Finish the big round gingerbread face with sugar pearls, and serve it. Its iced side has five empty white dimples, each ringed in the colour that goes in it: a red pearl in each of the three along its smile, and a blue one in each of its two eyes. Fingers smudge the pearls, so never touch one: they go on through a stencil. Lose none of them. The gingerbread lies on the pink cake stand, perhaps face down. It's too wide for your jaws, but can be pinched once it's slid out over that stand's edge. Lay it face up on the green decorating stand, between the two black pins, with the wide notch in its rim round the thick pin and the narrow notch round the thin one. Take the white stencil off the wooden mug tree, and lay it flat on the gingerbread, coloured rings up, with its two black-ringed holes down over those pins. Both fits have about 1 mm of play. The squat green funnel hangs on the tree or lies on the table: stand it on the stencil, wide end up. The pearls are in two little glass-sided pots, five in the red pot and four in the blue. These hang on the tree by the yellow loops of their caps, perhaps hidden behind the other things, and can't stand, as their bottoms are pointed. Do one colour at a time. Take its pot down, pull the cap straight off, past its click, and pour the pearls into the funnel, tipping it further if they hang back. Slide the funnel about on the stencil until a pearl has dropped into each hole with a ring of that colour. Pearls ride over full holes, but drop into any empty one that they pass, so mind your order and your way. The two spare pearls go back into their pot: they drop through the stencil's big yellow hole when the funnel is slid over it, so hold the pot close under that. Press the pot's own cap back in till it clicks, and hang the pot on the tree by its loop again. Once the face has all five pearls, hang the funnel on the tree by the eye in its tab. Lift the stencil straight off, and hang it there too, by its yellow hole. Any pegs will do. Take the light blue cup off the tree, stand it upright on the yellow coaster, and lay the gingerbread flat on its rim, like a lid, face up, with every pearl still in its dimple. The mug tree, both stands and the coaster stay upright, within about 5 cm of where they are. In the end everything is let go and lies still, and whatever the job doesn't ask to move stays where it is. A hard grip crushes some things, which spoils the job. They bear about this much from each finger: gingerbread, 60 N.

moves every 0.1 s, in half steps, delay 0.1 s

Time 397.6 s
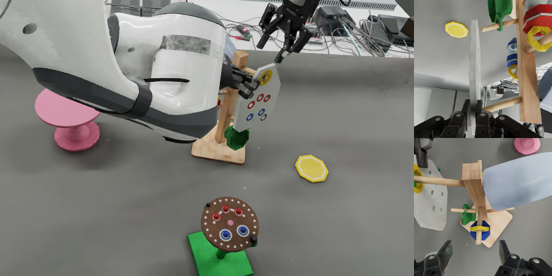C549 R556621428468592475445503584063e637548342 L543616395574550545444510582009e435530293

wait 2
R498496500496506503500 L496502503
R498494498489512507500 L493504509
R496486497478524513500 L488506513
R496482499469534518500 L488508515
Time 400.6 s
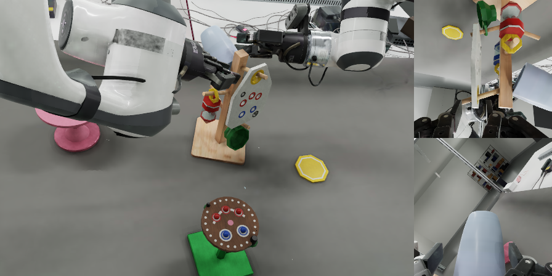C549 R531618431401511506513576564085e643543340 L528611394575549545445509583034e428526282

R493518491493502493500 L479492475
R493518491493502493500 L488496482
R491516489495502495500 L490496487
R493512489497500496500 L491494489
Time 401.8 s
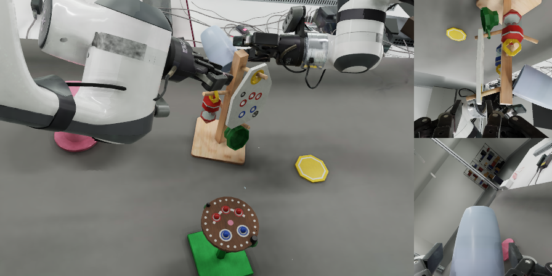C549 R530620430401514507516578561085e642543340 L524609390575549545444510582034e426525275

R504500499 L502502502
R504500499 L502502502
L502502502
L502502502
L502502502
L502502502
L502502502
L502502502
L502502502
L502502502
L502502502
L502502502
L502502502
R490500499498500500500 L502502502
R480502501 L502502502
R471504502 L502502502
R461506503 L502502502
R455508506 L502502502
R450510512 L502502502
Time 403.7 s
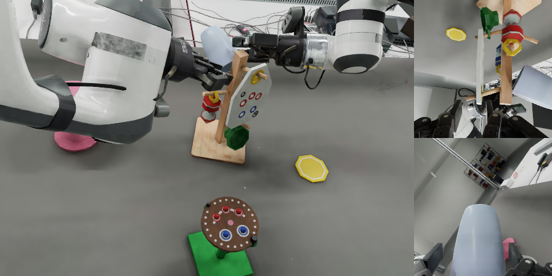C549 R529620430401514507515578561085e642543340 L524609390575549545444510582034e426525275

R452512516 L502502502
R453512518496506497500
R455512518496506499500
R457510519498506500500 L502498502
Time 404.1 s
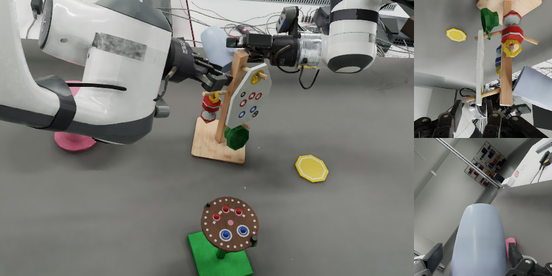C549 R526621429401515506515578561085e640544340 L524609390575549544444510582034e426525275

R463508517498506502500 L504498503
R469508518498506502500 L502498502
R473508519496506501500
R474506517496506501500
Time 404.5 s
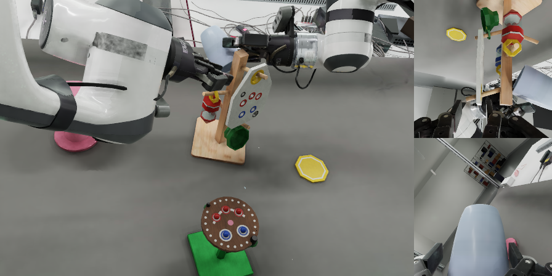C549 R524621429401515505515578561085e639545341 L524609390575549544444510582034e426525276

R476504517496506501500
R476504517498506502500
R478504515498506502500
R485504510
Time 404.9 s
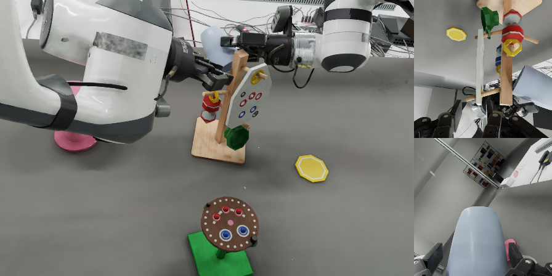C549 R522621430401515507516578560085e638546341 L525609390575549544444510582034e426525276

R491504507498502500460
R497500504500502500460
R504496503500502500460
R506496499500502500460
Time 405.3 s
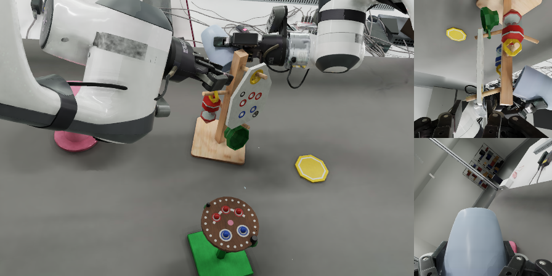C549 R520622431401515508516579560072e637548342 L525609390575549544444510582034e426525276

R506496497500500500460
R506498497500500500460
R506498497
R506498497
R506498497
R506498497
R506488497
R506480497
R506470497
R508462497
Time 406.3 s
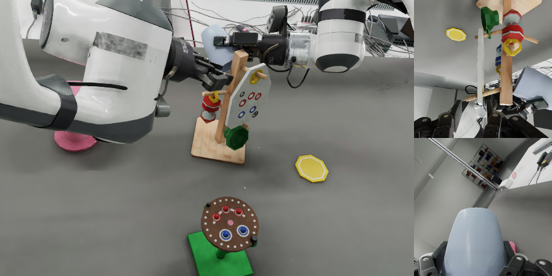C549 R520622432401515508517579559072e637547342 L525609390575549544444510583034e426525276

R506456499
R504456501
R497462508
R490470513
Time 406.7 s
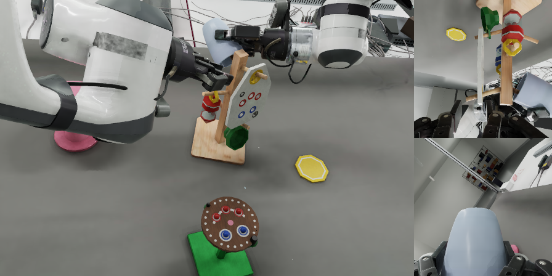C549 R520617433401514509517579559072e638546341 L525609390575549544444510583034e426525276

R486476518
R483482522503496496490
R481488526503496494490
R478494527503494494490
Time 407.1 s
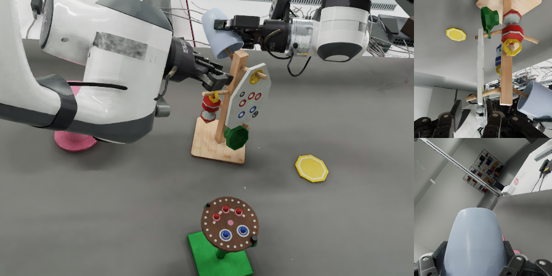C549 R518613435401512511516580558072e638547341 L525609390575549544444510583034e426525276

R476496529503494494490
R476498531503494494490
R476498533503494494490
R477498533503494494490
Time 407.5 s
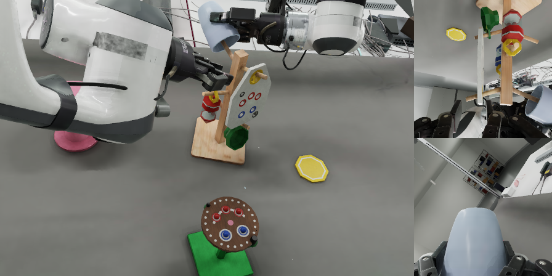C549 R516611439401512511516580558072e636549342 L525609390575549544444510583034e426525276

R477496533503494494490
R477496535503494494490
R477494535503494494490
R479494536503494494490
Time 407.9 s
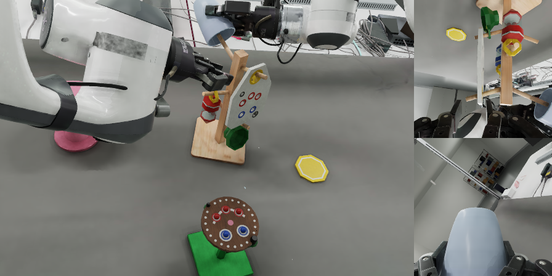C549 R513609443401512510516580558072e634552345 L525609390575549544444510583034e426525276

R479494538503494494490
R481496538503494494490
R483498534503496494490
R484500530503496494490
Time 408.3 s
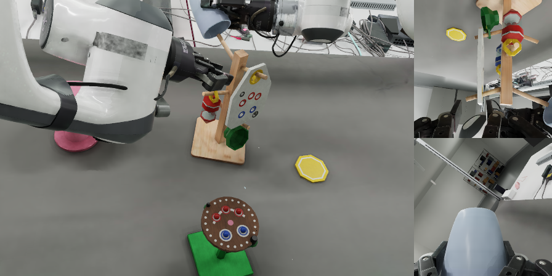C549 R510607447401512510516580558072e632555347 L525609390575549544444510582034e426525276

R486500526503496492490
R489500525503494492490
R489498525505494495490
R491498525505496495490
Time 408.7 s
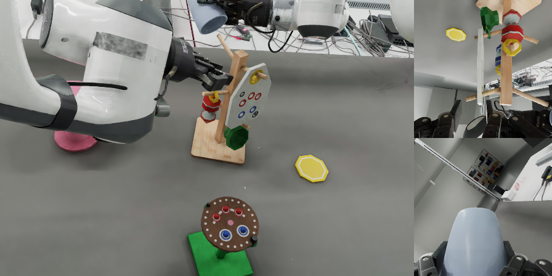C549 R507606450401513510516580558072e630558348 L525609390575549545444510582034e426525276

R493502521503496494490
R496506518503496494490
R498506514503496494490
R501506510503496494490
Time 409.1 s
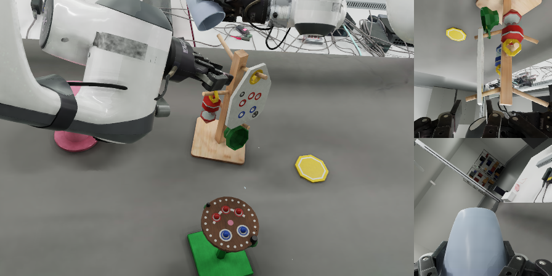C549 R506605452401512510516580558072e629559349 L524609390575549545444510582034e426525276

R503506510503496494490
R503506508503496494490
R501504508503496494490
R499502506
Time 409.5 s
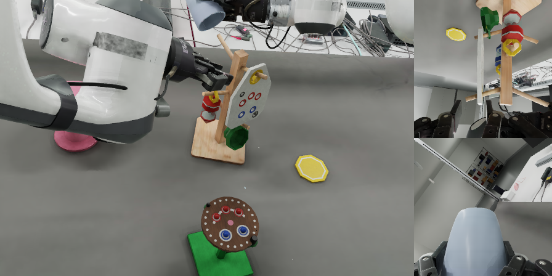C549 R506606452401514509517579559072e629560350 L524609390575549545444510582034e426525276

R498502502
hold
hold
hold
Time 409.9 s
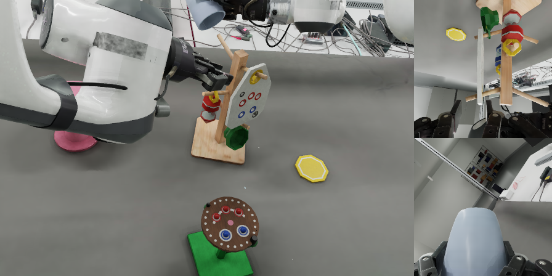C549 R506606453402515509517578560072e629561351 L524609390575549545444510582034e426525276

R503498496
R503498496
R503498496
R503498496
R503498496
hold
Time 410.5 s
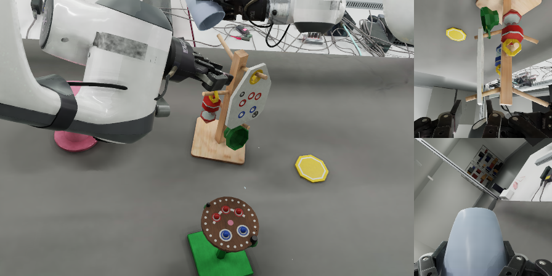C549 R506606453402515508517578560072e629561351 L524609390575549545444510582034e426525276

hold
R518502502490500499490
R533504508482500498490
R566510519466500496490
R596512525454502494490
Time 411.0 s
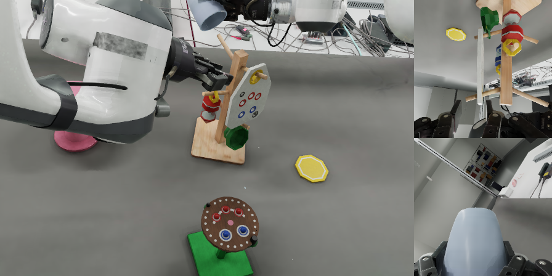C549 R508607454402517507518581555072e630561351 L524609390575549545444510582034e426525276

R623516528442502492490
R640516526435504491490
R646520511431506491490
R646526495431508491490
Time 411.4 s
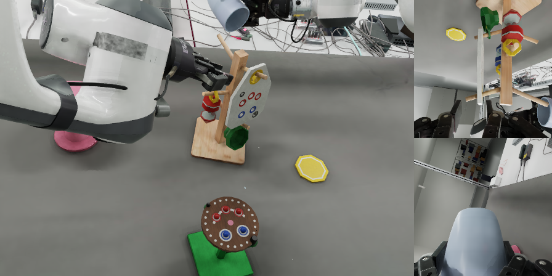C549 R525611461403524502523593529072e635560355 L524609390575549545444510582034e426525276

R636538465433512489490
R627548440437514490490
R610556412445518491490
R601558392451520492490
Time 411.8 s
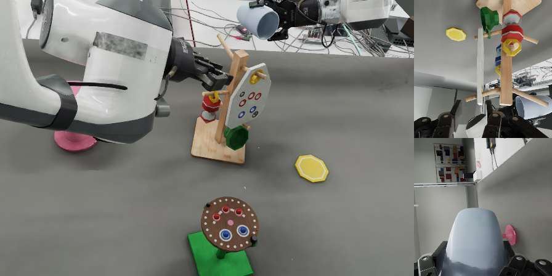C549 R546619461405530498530595494072e642555355 L524609390575549545444510582034e426525276

R596560379455520492490
R595562375457522490490
R595564375455522488490
R593566375455522486490
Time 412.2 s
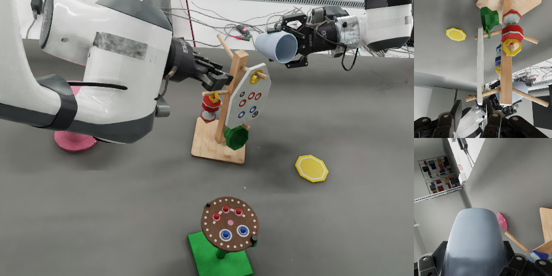C549 R561630448406534499533589468072e648546348 L524609390575549545444510582034e426525276

R589568376453522486490
R588570380452522484490
R586572382448520483490
R584574384446520483490
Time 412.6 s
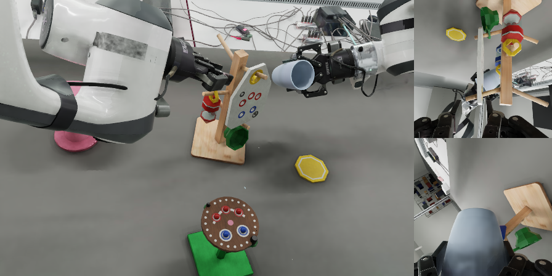C549 R573641435408540499534577446072e653541343 L524609390575549545444510582034e426525276

R581574386444520483490
R579576387442518482490
R579578389438518482490
R578578393438518482490e527490495
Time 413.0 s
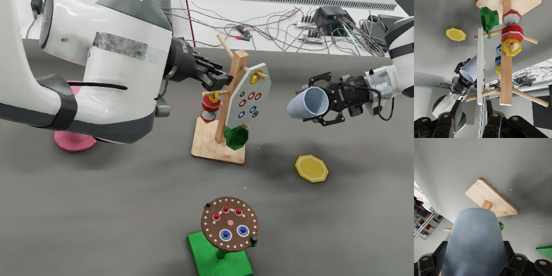C549 R586655420412548494534552422072e656538340 L524609390575549545444510582034e426525276

R574574399438516482490e524496503
R571570404440516484490
R555560420451514490490
R539556434461510493490
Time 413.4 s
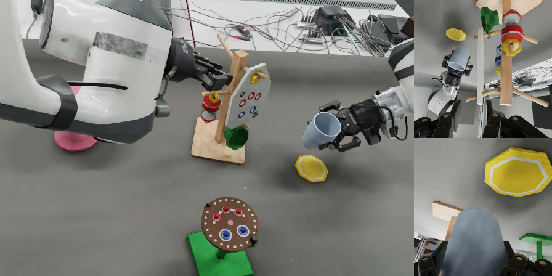C549 R599669405417554483529516406072e658539342 L524609390575549545444510582034e426525276

R520554452474506495490
R510552467484502498490
R501550478492500499490
R496546487
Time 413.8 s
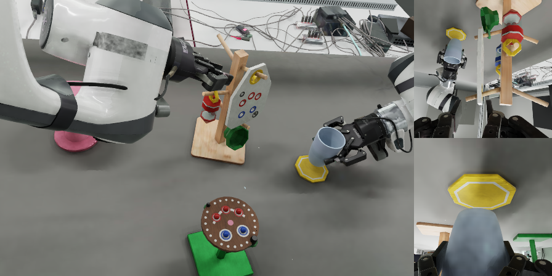C549 R604677398419554479526501403072e657541345 L524609390575549545444510582034e426525276

R493532495
R488518500
R487506504505500507490
R487500504505500507490
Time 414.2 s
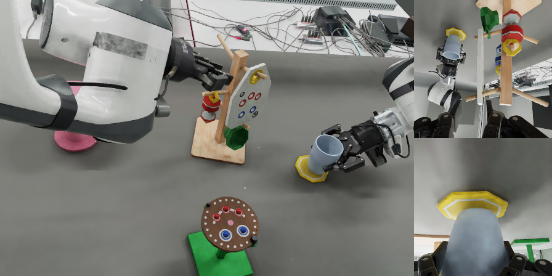C549 R605682397420555477527498404072e655543348 L524609390575549545444510582034e426525276

R487498504505500507490
R490498503505502507490
R490500503505502507490
R494500503505502505490
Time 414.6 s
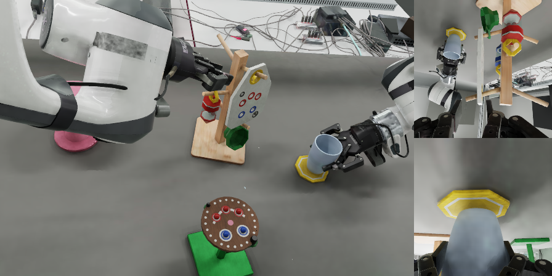C549 R604682397420555476527498404072e655544349 L524609390575549545444510582034e426525276

R496502501
hold
hold
hold
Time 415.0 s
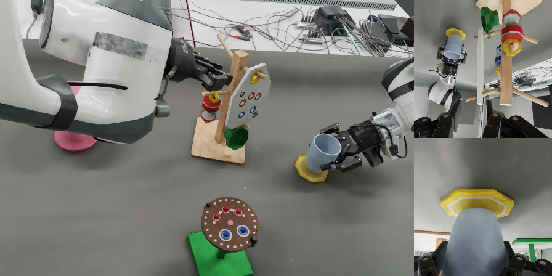C549 R603682398418554478526501404072e655544349 L524609390575549545444510582034e426525276

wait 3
R501502496
R501502496
R501504496
R500504498
R500504500
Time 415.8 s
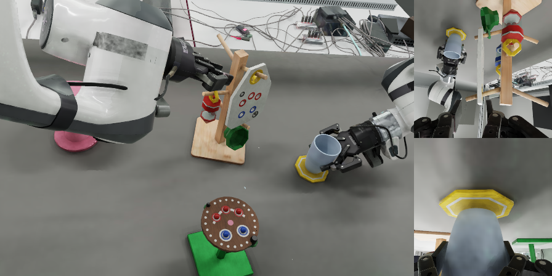C549 R603682397418553478526501403072e655544349 L525609390575549545444510582034e426525276

R500504500
R498506500
R498506500
R498506500
R500506500
R500506500
R500506502
R500506502
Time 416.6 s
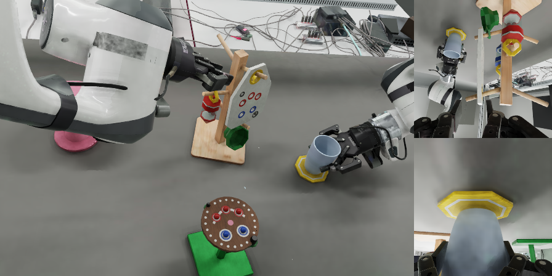C549 R603683397418553478526501403072e655544349 L525609390575549545444510582034e426525276

R498506502
R497506504
R497504504500502500514
R499504504500502500513
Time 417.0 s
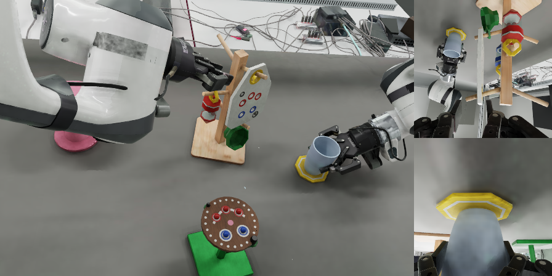C549 R603683397418553478526501403072e655545350 L525609390575549545444510582034e426525276

R499502504500500500513
R502502502500500500511
hold
hold
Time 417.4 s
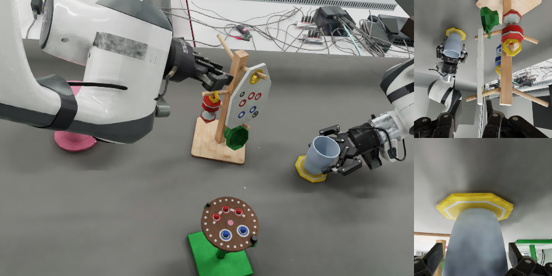C549 R603683397418553479525501403084e654545350 L525609390575549545444510582034e426525276

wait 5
R507496505
R515492506
R522486505
R526482503
R528478502
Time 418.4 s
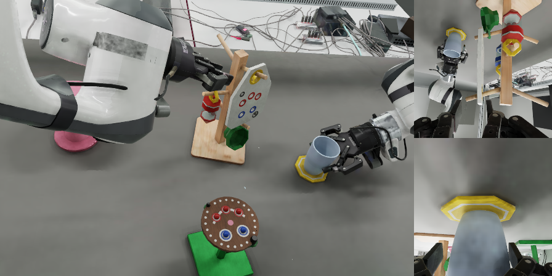C549 R604684399418553480524501403084e655545350 L525609390575549545444510582034e426525276

R531474498
R541464497
R549456496500494500500
R582436509499502508500
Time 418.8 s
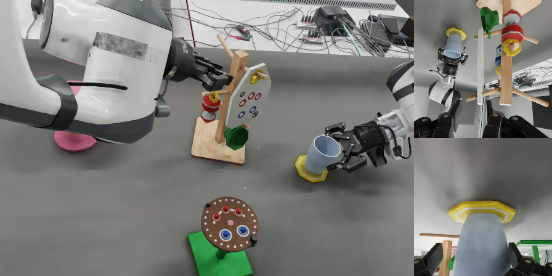C549 R608683401417553481523502403084e657545351 L525609390575549545444510582034e426525276

R609420516500510518500
R645408529499528540500
R673406537498542558500
R623400502481548556487
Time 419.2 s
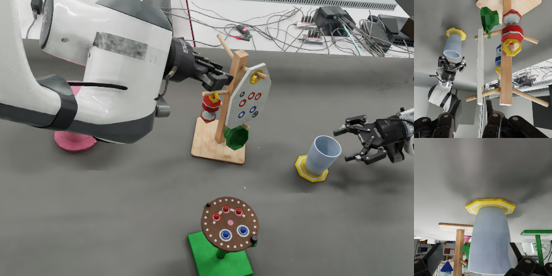C549 R623674407410543489514504401084e664544352 L525609390575549545444510582034e426525276

R558402469462548547487
R447410427444532525473
R362410397432514507484
R317406375426502496471
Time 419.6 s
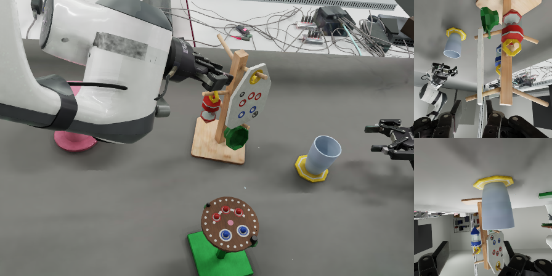C549 R635663405403522506491488401065e674542351 L525609390575549545444510582034e426525276

R302404363422496492483
R312416350416494491477
R327434344414494493490
R341464340408492494492
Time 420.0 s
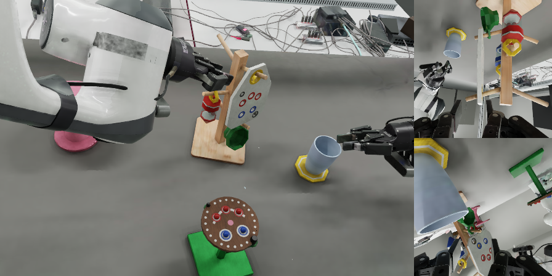C549 R606653389403525494493451413038e670533334 L525609390575549545444510582034e426525276

R350488337406490494500
R356514338402486495500
R358528338398484495500
R363538345400482497500
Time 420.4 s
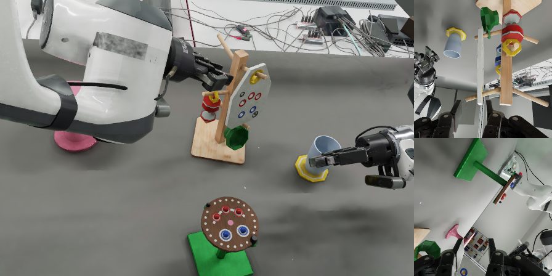C549 R582650366404519478497417444034e665531328 L525609390575549545444510582034e426525276

R368546354401480499500
R386544384419482500500e397564575
R401538410434486497500e413560563
R419524439456490496500
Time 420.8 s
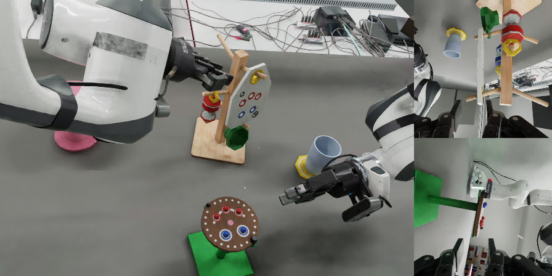C549 R563655345407505464501401484034e651537335 L525609390575549545444510582034e426525276

R432506461472494498500
R458494480484498498500
R477488487488498498500
R491490489490498497500
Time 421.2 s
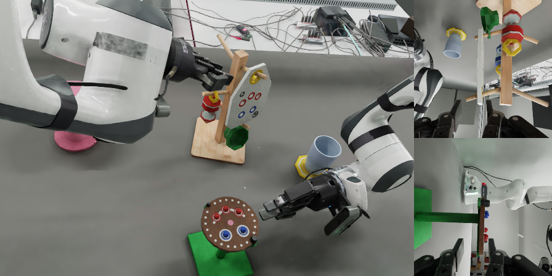C549 R553658339408500462501400495034e644543340 L525609390575549545444510582034e426525276

R495492489490498497500
R498492488490498497500
R498492488490496497500
R498492488494496497500
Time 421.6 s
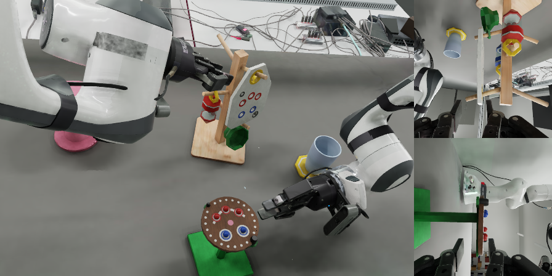C549 R553658340407500462501400497034e644543340 L525609390575549545444510582034e426525276

R498494488
R499494490
R501494496
R502494500
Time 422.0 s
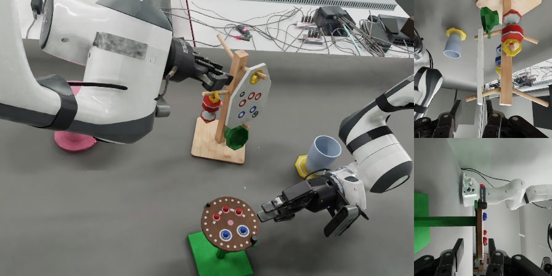C549 R552657338408500461500400500034e643543340 L525609390575549545444510582034e426525276

R502494502
R504496503
R504496501
R504500501
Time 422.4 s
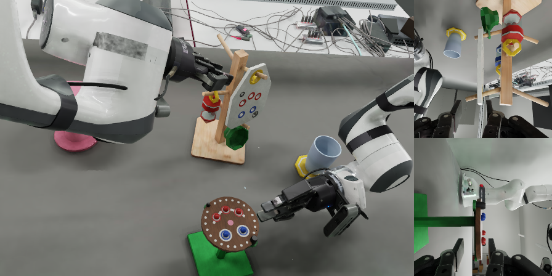C549 R552657338408500461501400500034e643543339 L525609390575549545444510582034e426525276

R504502501
R506504499
R506504499
R504504497
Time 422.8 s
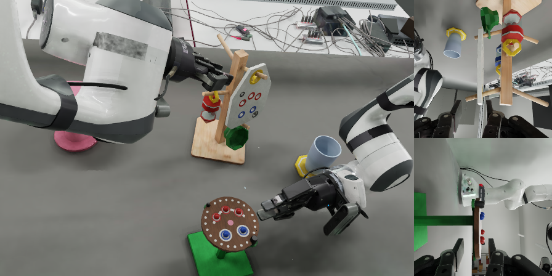C549 R552656338408500461501400499034e644542339 L525609390575549545444510582034e426525276

R504502497
R505502495
R503500494
R503500496
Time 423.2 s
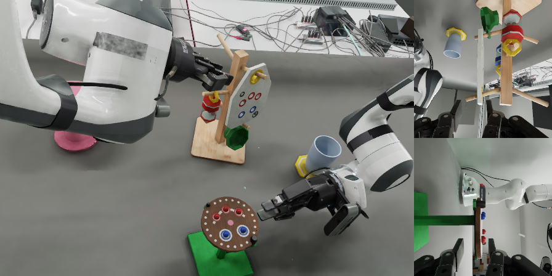C549 R552657338408500461500400499034e644542339 L525609390575549545444510582034e426525276

hold
hold
hold
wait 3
R492500497
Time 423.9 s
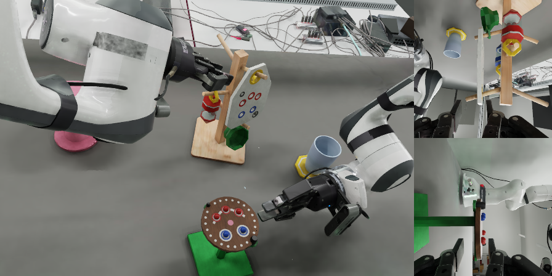C549 R552657338408500461500400499034e644542339 L525609390575549545444510582034e426525276

R483500494500502500500
R477500491
R471500492
R466500496
R464500499498506500500
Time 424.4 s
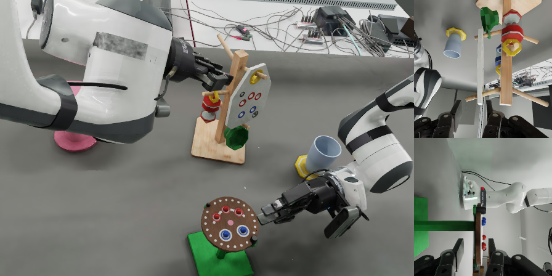C549 R552657336409501459500400499034e643542338 L525609390575549545444510582034e426525276

R465500506498508502500
R468500510498508502500
R470500512498508502500
R472502513498508502500
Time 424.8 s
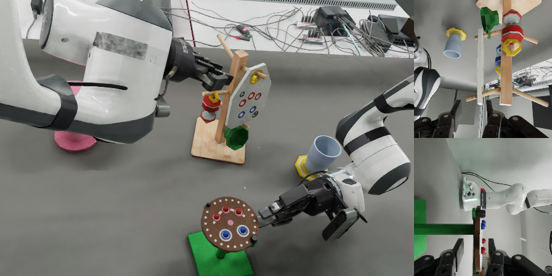C549 R550657334409501458500400499034e642542337 L525609390575549545444510582034e426525276

R472502513498508500500
R472502513498508500500
R472502511498508502500
R472500511498508502500
R472500511498508502500
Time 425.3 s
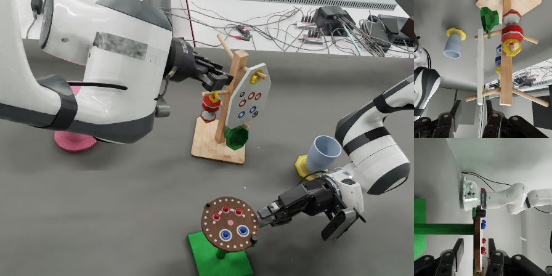C549 R549657334409501459499400499034e642542337 L525609390575549545444510582034e426525276

R477502509
R483504506
R487506506
R489508505
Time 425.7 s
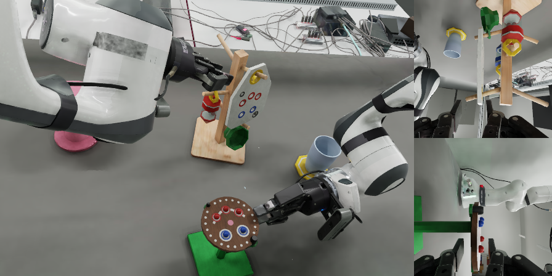C549 R547656335408500461500400499034e642542337 L525609390575549545444510582034e426525276

R489508505
R489508505
R489508505
R489508505
R490508503
R492508501
